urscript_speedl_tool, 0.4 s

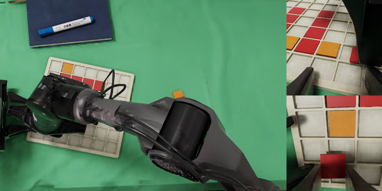R -126 835 190, -15 99 -3, 97 14 -20, 24. L -162 849 220, 94 34 7, 8 -2 -100, 50. Camera 865, 11 94 31, 99 -11 0

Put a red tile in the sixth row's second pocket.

speedl(in_tool([0.000, 0.001, 0.001, 0.00, 0.00, 0.00]), a=5) # right
rq_move(211) # right
speedl(in_tool([0.000, 0.000, 0.000, 0.00, 0.00, 0.00]), a=5) # left
rq_move(126) # left
